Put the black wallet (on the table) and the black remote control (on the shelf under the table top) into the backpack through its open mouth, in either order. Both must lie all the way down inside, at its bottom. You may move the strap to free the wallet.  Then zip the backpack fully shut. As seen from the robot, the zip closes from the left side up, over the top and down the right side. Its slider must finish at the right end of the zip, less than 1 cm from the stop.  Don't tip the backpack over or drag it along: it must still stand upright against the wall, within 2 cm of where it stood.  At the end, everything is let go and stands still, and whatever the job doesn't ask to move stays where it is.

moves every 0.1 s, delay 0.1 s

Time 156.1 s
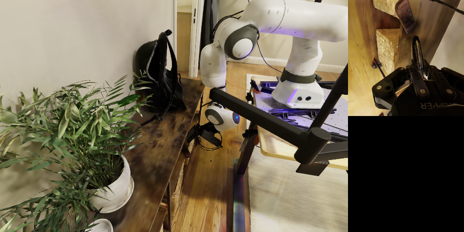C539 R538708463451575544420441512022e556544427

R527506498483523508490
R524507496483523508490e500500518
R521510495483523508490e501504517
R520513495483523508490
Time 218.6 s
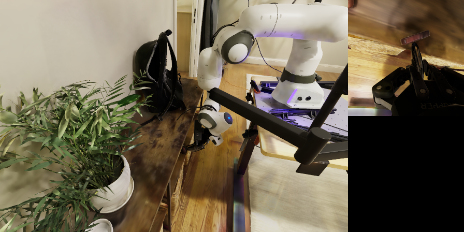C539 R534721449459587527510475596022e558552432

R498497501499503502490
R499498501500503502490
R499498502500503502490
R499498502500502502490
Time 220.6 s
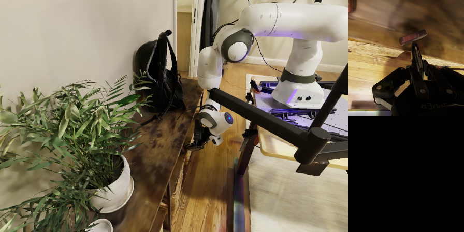C539 R534720450458586528514475596022e558551433

R513490511506499507490
R513486512508498509490
R508481512509496510490
R503479511509495511490e500495467
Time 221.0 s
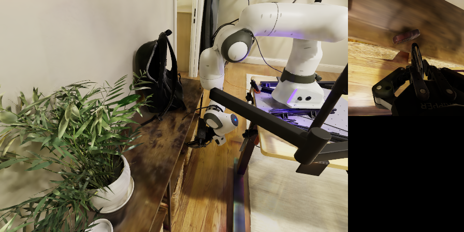C539 R538718454451581533515470594022e557551431

R496479513510494512490e501499464
R491480515510494512490
R485485516510493512490
R482491518509493512490
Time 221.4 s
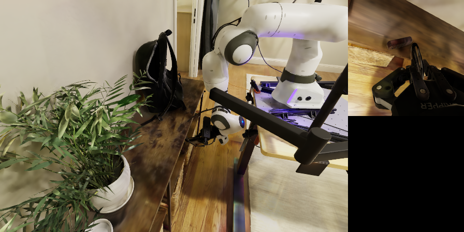C539 R537712457440571537513463592022e558550425

R477498522509493512490e509524478
R475505523509493512490e512531480
R472510521508493510490
R470515516507492509490
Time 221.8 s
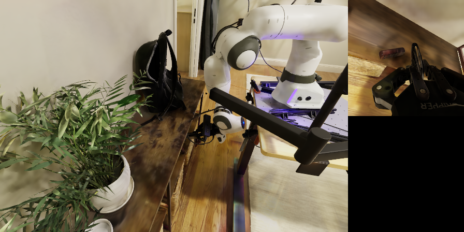C539 R531709463430561538512457590022e559553421

R471518512506492508490
R473519510504493507490
R476520507503492505490
R478521503502492504490e514532492
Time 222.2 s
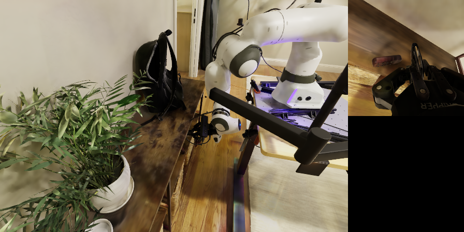C539 R525710467424554537510453588022e561559420

R479521499501491503490e514530491
R480521496500490502490
R485518492499491501490
R489516490498493501490
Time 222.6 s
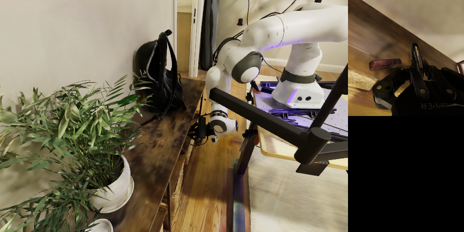C539 R520713468421551534506452587022e563564419

R493513490499496500490
R494511489499497500490
R495510488499497500490e508511488
R495510488499497500490e508511487
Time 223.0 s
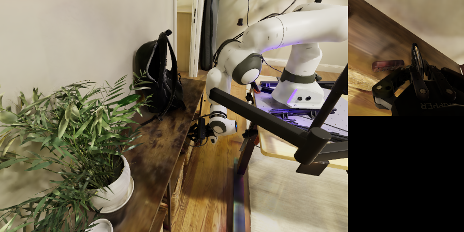C539 R519714466420551532505452588022e563565419

R496510489
R497509491
R497509494
R498509495
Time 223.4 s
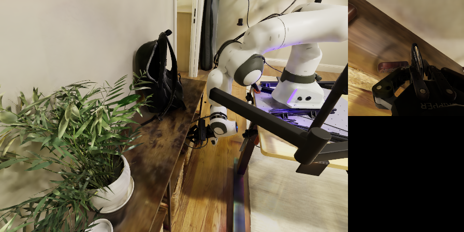C539 R518714462419551530503453588022e564565417

R498509495
R499509494500499500490
R499509493
R500509492
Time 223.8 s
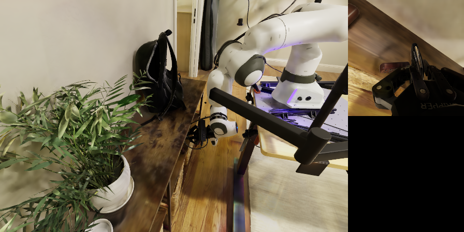C539 R518714461419551529502453588022e564565416

R500508492
R500508492e508510488
R500508492500499500490e508509488
R501508491
